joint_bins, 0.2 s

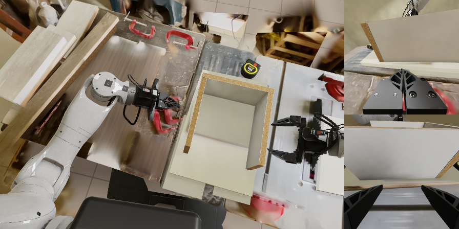R joints 5 -12 -49 -73 63 -36 65, 339 -342 56, 13 82 -55, 99 -15 1, 89. L joints 74 -64 -67 -87 -3 5 -69, 406 3 54, 8 -90 -43, -99 -4 -11, 0. Camera 107 -28 801, 33 5 -94, 15 -99 0

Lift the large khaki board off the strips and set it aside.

126 126 128 130 129 127 128 254 125 126 130 132 129 126 127 0
